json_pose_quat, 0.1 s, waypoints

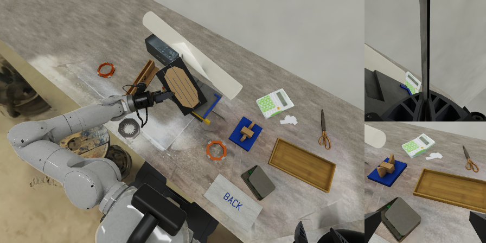R 260 -410 287, 75 32 -59, 40 -92 1, 89. L 433 247 174, 75 -66 7, -49 -48 73, 5. Camera 119 -26 954, 28 20 -94, 57 -82 0
{"right": {"position": [0.260, -0.410, 0.287], "rotation": [0.089, -0.872, -0.181, -0.446], "gripper": 0.089}, "left": {"position": [0.433, 0.247, 0.174], "rotation": [0.509, 0.682, 0.031, 0.524], "gripper": 0.005}}

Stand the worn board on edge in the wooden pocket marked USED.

{"left": {"position": [0.434, 0.269, 0.196], "rotation": [0.463, 0.693, -0.074, 0.548], "gripper": 0.000}}
